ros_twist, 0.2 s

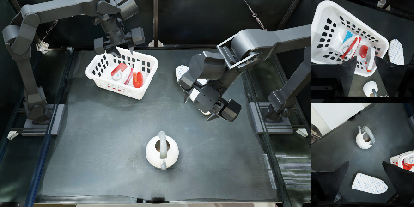R -85 -124 222, -10 31 -94, 60 78 19, 86. L 193 124 189, 12 -21 -97, 11 -97 22, 44. Camera -420 12 777, 54 0 -84, -1 -100 0

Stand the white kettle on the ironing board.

right_twist: {linear: {x: -0.081, y: 0.173, z: -0.069}, angular: {x: -0.21, y: -0.23, z: 0.97}}
right_gripper: {position: 0.086}
left_twist: {linear: {x: 0.000, y: 0.000, z: 0.000}, angular: {x: 0.00, y: 0.00, z: 0.00}}
left_gripper: {position: 0.043}
